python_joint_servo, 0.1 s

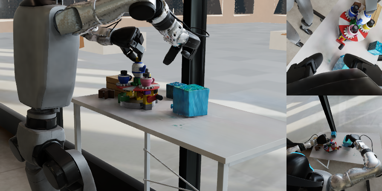R joints -104 -83 129 0 41 -17 -18, 321 -172 199, -5 63 -77, 86 42 29, 40, tips -27 54 126, -27 101 119, -53 38 50. L joints -76 53 -86 8 45 -2 28, 374 37 173, 52 -10 -85, -1 -99 11, 20, tips 21 70 121, 22 94 123, 50 39 48. Camera -589 -1060 372, 65 72 -22, 74 -67 1
right.servo_j([-1.823, -1.451, 2.245, -0.006, 0.718, -0.296, -0.315])
right.gripper.move(0.040)
right.move_thumb(-0.027, 0.054, 0.126)
right.move_index(-0.027, 0.101, 0.119)
right.move_middle(-0.053, 0.038, 0.050)
left.servo_j([-1.318, 0.928, -1.500, 0.136, 0.789, -0.036, 0.494])
left.gripper.move(0.020)
left.move_thumb(0.021, 0.070, 0.121)
left.move_index(0.022, 0.094, 0.123)
left.move_middle(0.050, 0.039, 0.048)

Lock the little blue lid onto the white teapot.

right.gripper.move(0.045)
right.move_index(-0.027, 0.100, 0.119)
left.servo_j([-1.382, 0.888, -1.540, 0.350, 0.840, -0.285, 0.735])
left.gripper.move(0.000)
